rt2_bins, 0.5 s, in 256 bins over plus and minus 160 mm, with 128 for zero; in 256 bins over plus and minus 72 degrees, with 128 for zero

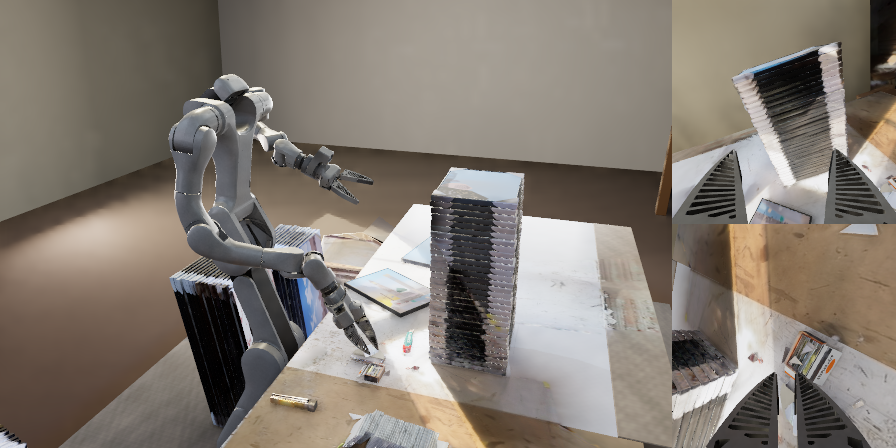R 511 -102 86, 51 17 -84, -75 -38 -53, 22. L 364 254 485, 94 -1 -35, -12 -95 -29, 119. Camera 967 -1663 1095, -32 88 -34, 94 35 0

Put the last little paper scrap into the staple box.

0 141 130 130 91 133 189 173 128 128 128 128 128 128 3
